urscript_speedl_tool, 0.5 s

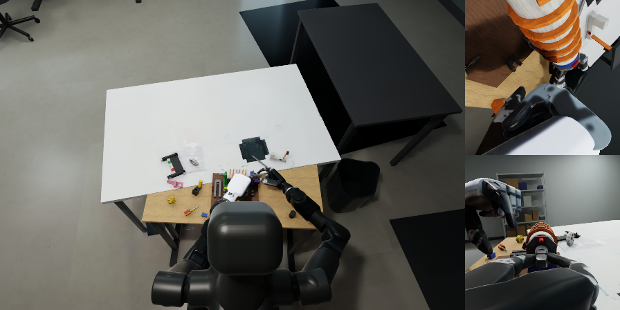R 124 1177 613, -99 -11 3, 2 7 100, 11, tips -22 109 162, -23 142 178, -27 98 112, -47 103 114, -64 103 107. L 94 1155 550, 72 67 17, 39 -59 71, 58, tips 47 99 159, 49 178 163, 42 111 103, 62 113 95, 77 117 89. Camera 1272, 0 85 52, 100 0 0

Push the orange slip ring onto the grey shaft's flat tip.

speedl(in_tool([0.000, 0.000, 0.000, 0.00, 0.00, 0.00]), a=5) # right
rq_move(255) # right
set_thumb([0.000, 0.000, 0.000]) # right
set_index([0.000, 0.000, 0.000]) # right
set_middle([0.000, 0.000, 0.000]) # right
set_ring([0.000, 0.000, 0.000]) # right
set_little([0.000, 0.000, 0.000]) # right
speedl(in_tool([-0.109, -0.012, 0.070, 0.38, 0.00, 0.26]), a=5) # left
rq_move(67) # left
set_thumb([0.000, 0.000, 0.000]) # left
set_index([0.000, 0.000, 0.000]) # left
set_middle([0.000, 0.000, 0.000]) # left
set_ring([0.000, 0.000, 0.000]) # left
set_little([0.000, 0.000, 0.000]) # left
